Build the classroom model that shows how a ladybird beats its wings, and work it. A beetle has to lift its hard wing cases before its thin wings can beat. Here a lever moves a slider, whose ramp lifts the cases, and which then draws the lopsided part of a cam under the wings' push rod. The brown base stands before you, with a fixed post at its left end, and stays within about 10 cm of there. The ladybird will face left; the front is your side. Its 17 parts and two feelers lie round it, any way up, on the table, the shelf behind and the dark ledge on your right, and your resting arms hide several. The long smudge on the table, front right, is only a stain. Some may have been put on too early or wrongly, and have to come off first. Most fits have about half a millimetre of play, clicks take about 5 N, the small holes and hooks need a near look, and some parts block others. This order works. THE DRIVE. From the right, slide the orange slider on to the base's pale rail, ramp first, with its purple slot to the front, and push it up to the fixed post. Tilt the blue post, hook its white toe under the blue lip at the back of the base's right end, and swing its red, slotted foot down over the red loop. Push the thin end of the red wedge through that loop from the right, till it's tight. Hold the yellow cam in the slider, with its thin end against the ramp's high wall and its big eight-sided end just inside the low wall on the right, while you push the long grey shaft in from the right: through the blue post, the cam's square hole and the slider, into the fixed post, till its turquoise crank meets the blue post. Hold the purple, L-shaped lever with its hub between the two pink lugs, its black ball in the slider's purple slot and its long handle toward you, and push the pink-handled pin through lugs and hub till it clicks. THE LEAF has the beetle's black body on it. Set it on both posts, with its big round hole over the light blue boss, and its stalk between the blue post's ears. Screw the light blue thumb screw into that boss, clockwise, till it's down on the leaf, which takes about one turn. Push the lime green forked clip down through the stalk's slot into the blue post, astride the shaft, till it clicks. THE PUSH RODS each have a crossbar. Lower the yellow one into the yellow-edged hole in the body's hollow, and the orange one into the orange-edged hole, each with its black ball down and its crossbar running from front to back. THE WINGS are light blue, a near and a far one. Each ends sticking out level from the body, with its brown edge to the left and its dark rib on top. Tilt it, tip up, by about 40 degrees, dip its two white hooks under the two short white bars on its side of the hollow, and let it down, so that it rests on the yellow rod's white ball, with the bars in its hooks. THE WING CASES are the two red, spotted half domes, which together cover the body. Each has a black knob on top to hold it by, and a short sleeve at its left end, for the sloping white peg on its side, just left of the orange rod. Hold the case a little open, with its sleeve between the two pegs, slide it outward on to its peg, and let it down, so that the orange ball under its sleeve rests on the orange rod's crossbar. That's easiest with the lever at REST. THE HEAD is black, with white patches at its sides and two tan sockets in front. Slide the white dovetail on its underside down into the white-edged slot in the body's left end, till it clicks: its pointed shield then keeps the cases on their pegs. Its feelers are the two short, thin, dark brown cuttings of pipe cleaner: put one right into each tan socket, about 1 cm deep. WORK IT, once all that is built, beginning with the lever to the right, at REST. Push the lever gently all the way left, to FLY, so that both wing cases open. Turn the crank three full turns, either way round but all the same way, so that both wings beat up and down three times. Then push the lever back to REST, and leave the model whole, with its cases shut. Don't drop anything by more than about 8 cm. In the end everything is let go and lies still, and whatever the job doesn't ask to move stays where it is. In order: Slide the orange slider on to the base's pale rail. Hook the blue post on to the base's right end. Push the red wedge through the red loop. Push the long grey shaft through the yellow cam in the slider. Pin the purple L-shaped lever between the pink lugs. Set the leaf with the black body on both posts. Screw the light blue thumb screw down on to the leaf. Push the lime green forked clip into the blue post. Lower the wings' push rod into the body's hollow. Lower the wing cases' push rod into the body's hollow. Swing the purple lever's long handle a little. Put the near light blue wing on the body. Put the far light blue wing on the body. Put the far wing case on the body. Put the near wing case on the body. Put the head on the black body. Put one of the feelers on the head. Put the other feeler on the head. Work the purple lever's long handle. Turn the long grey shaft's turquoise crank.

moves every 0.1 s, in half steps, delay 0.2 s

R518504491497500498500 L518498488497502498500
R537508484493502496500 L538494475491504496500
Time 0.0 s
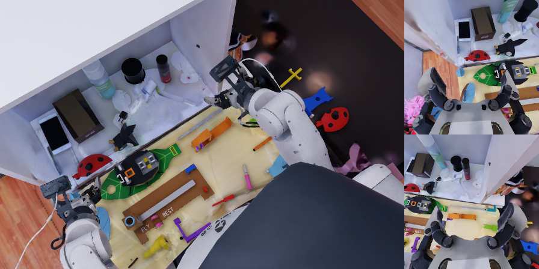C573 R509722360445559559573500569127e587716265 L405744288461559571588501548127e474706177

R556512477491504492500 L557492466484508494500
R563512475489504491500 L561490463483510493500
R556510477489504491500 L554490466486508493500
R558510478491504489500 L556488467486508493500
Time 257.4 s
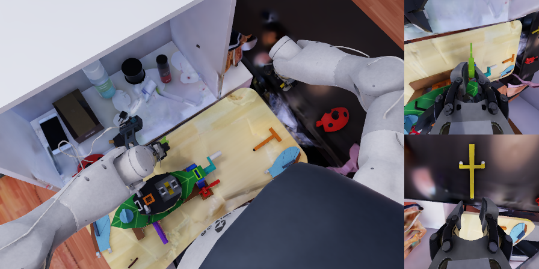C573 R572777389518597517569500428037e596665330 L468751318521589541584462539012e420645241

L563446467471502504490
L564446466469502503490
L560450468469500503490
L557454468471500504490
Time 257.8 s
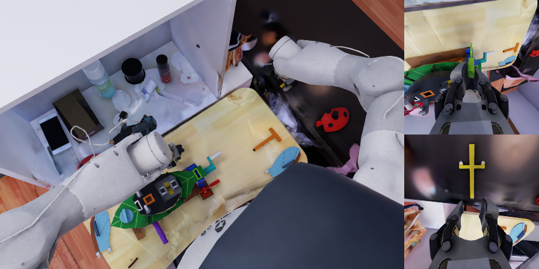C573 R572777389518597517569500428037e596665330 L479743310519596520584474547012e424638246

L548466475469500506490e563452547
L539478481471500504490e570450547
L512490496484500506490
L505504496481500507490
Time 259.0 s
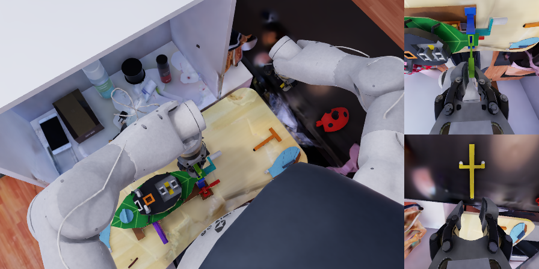C573 R572777389518597517569500428037e596665330 L494739299515596478584499554012e448629261

L495512504
L499508502
L501502503
hold
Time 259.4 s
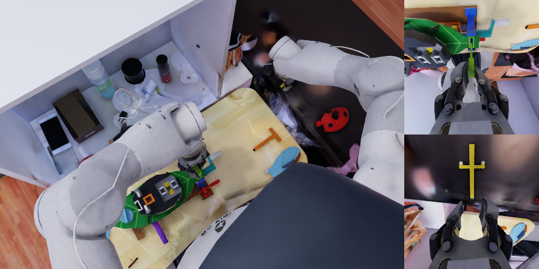C573 R572777389518597517569500428037e596665330 L494742299514596478584501554012e450630262

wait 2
L499510502
L499518502
L500520500
L500518500
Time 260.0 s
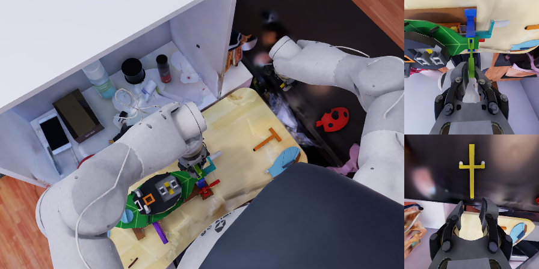C573 R572777389518597517569500428037e596665330 L494743299514597478584500554012e451630262

L500514500
L500514500
L500514500
L498516499
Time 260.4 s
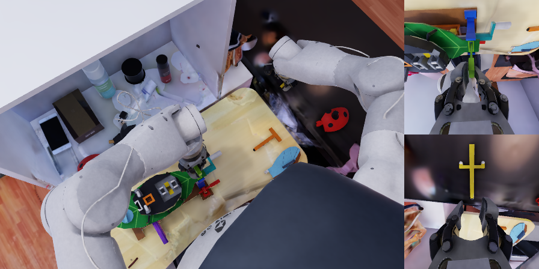C573 R572777389518597517569500428037e596665330 L494746299514597478584500554012e451633263

L498510499
L500504500
hold
hold
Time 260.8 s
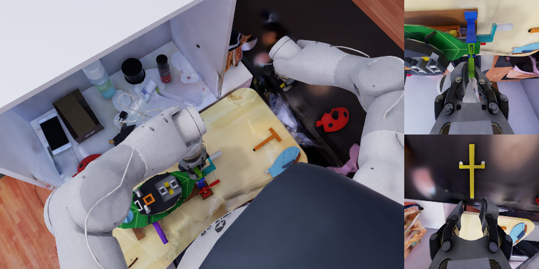C573 R572777389518597517569500428037e596665330 L494748299513597478584501554012e452635263

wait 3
L501510498
L501520498
L500524500
L500524500
L500524500
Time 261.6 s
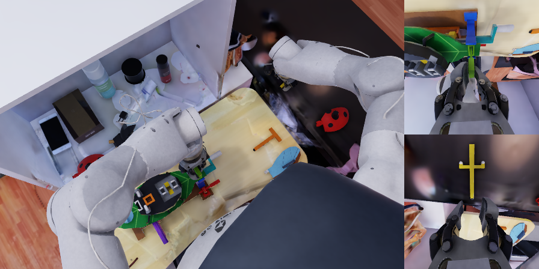C573 R572777389518597517569500428037e596665330 L494750299513597478584501553012e452636263

L500520500
L500516500
L500514500
L500514500
